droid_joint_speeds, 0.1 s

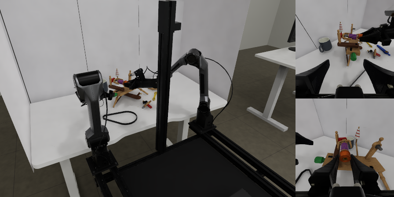R joints 46 101 -48 18 -36 -13, 373 6 147, 80 54 -25, 56 -83 -1, 30. L joints -3 79 -31 76 -42 -48, 331 166 139, 65 -64 -41, -71 -71 -1, 100. Camera -711 420 705, 77 -40 -50, -46 -89 0

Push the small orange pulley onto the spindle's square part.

[-0.02, 0.03, -0.04, -0.03, 0.02, 0.02, 0.81, 0.00, 0.00, 0.00, 0.00, 0.00, 0.00, 0.00]
